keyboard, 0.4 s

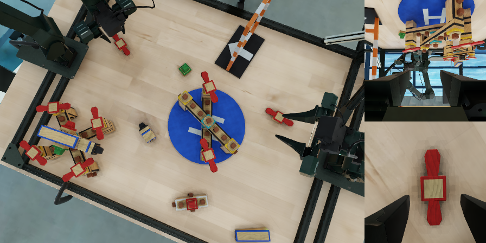R -224 710 391, 15 97 -21, -82 1 -58, 49. L 237 568 74, -81 48 33, -38 0 -93, 49. Camera 766, -1 99 15, 100 1 0

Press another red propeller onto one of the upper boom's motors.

R> d1 f1 L> x1
